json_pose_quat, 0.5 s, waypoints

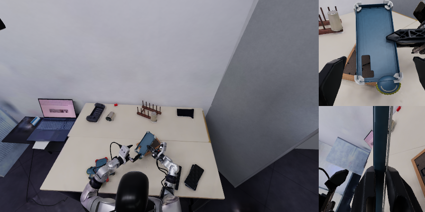R 372 -21 159, 68 73 -4, 35 -37 -86, 13. L 331 63 188, 69 -68 -26, -69 -72 2, 82. Camera -101 -68 1036, 70 -3 -71, -2 -100 2
{"right": {"position": [0.372, -0.021, 0.159], "rotation": [0.555, -0.717, 0.080, -0.415], "gripper": 0.013}, "left": {"position": [0.331, 0.063, 0.188], "rotation": [0.236, 0.737, -0.291, 0.562], "gripper": 0.082}}

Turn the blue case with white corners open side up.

{"right": {"position": [0.368, -0.015, 0.165], "rotation": [0.577, -0.710, 0.083, -0.395], "gripper": 0.000}, "left": {"position": [0.347, 0.048, 0.186], "rotation": [0.232, 0.738, -0.293, 0.561], "gripper": 0.083}}
